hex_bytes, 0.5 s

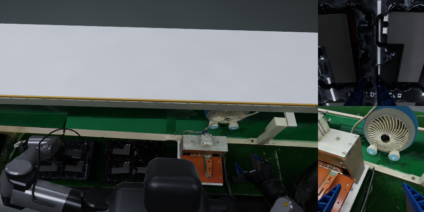R 440 1104 217, -27 57 78, 95 0 32, 101. L -502 1255 268, 0 100 0, -5 0 -100, 17. Camera 1363, 1 91 42, 100 -1 0

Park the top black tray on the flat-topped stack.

80080080080080080000080A8058727F5802808FFF
